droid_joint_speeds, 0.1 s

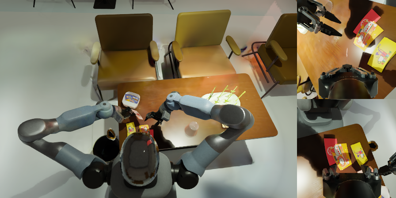R joints -97 -56 60 116 26 30 -30, 346 -50 122, -9 46 -88, 29 86 42, 73. L joints 116 32 -80 -123 -18 4 33, 416 52 113, 27 -55 -79, -57 57 -59, 1. Camera -95 -15 1231, 50 -2 -87, -1 -100 2

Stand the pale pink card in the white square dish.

[0.04, 0.02, 0.00, 0.00, 0.03, 0.03, -0.04, 0.28, -0.11, 0.46, -0.13, 0.21, -0.44, 0.69, 0.29, 1.00]
